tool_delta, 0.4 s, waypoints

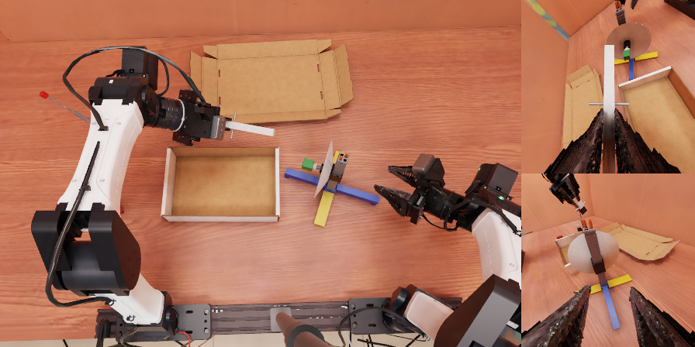R 253 724 234, -77 34 54, 60 8 80, 49. L -86 669 337, 78 61 14, -18 43 -88, 14. Camera 885, -1 95 33, 100 1 0

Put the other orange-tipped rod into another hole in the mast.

R418476551503507491501 L429568547479479446486
